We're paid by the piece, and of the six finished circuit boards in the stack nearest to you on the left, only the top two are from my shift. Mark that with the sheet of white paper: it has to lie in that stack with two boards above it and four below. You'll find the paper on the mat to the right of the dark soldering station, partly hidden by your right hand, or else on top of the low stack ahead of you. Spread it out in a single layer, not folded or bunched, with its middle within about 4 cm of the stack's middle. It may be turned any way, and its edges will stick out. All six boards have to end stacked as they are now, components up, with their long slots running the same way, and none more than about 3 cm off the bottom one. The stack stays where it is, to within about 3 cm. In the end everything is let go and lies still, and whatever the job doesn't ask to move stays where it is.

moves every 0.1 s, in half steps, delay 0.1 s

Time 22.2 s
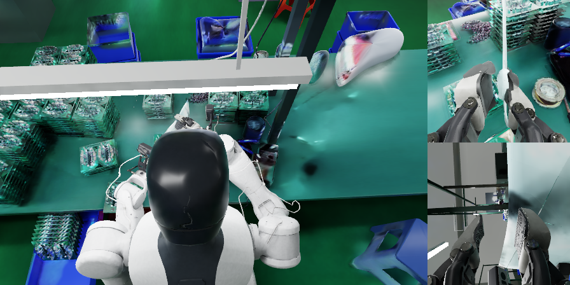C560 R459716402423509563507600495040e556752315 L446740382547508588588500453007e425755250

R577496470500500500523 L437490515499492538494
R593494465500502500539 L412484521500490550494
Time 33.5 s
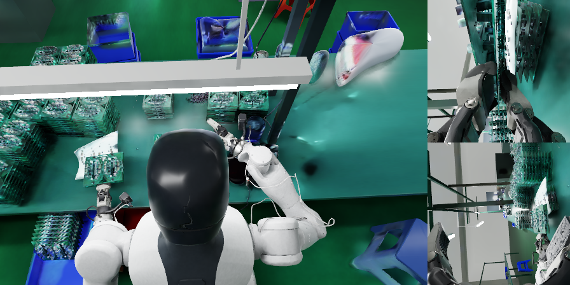C560 R491714390423509563507600494119e586746299 L370779357481505598503600495003e406741228

L435488603502488502498
L447490588502490502498
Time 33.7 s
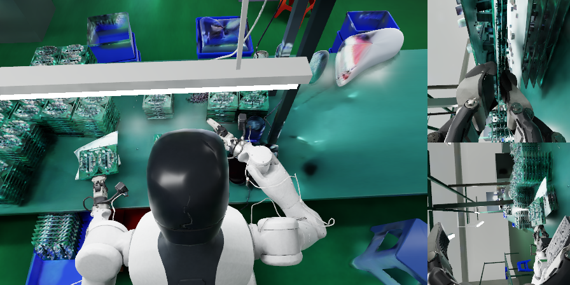C560 R491714390423509563507600494119e586746299 L363778367476506597503600495003e401745236

L454490575502492500498
L470508548
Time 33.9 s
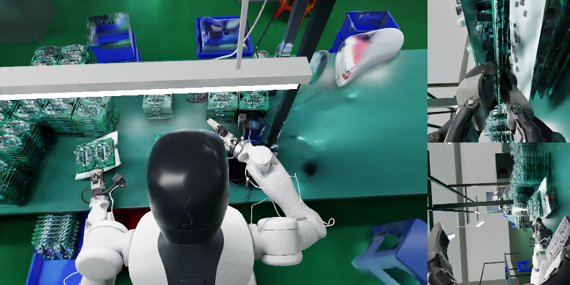C560 R491714390423509563507600494119e586746299 L358778375473506596503600495003e399748243

L482524529504496500498
L493532511
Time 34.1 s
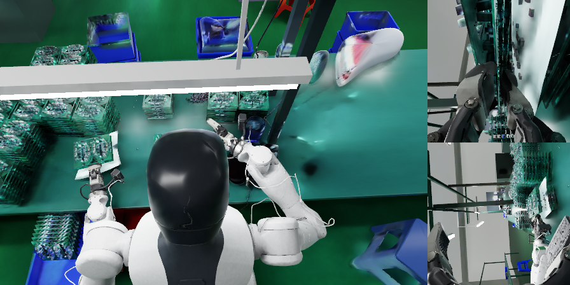C560 R491714390423509563507600494119e586746299 L355779379471505596503600496003e398749248

L500526506e485498513
L500514504e481494507
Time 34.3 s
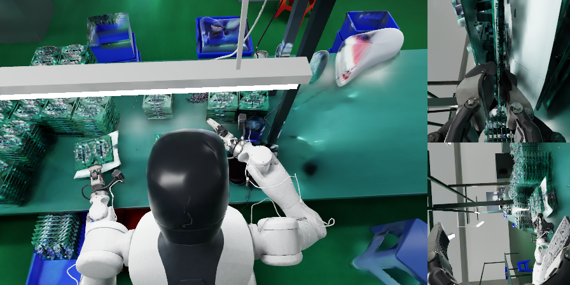C560 R491714390423509563507600494119e586746299 L355783380470505595503600496003e398750250

L502510504
L500504502
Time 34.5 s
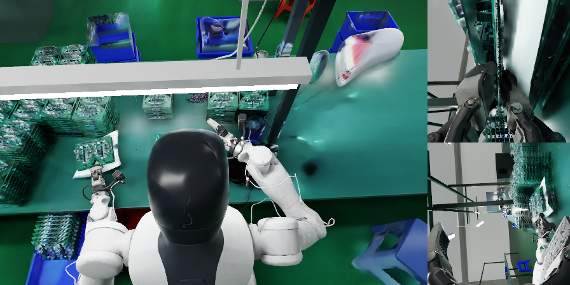C560 R491714390423509563507600494119e586746299 L355784380471504595503600496003e396750251

hold
hold
